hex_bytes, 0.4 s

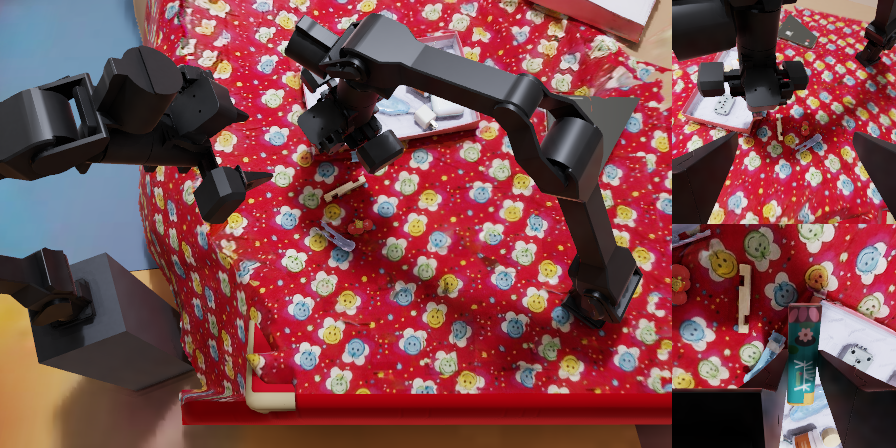R 1 825 467, -13 99 10, -56 -15 81, 17. L -116 649 348, 70 66 28, 38 -2 -93, 86. Camera 934, -2 94 35, 100 2 0

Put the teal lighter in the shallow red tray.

7879017717C08207F5FFF800800800800800800000
